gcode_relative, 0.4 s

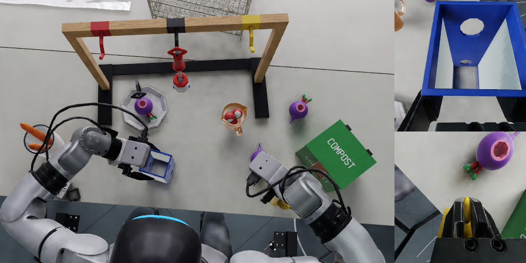R 190 -210 61, 9 14 -99, 81 -58 0, 6. L 210 71 67, -14 -75 -64, -98 19 0, 54. Camera 86 -43 927, 24 2 -97, 10 -100 0

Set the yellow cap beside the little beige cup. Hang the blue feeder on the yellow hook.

T1 G91 G1 X31.1 Y26.3 Z29.9 A10.0 B-11.0 C-5.3 S0.0
T2 G91 G1 X0.0 Y0.0 Z0.0 A0.0 B0.0 C0.0 S13.6
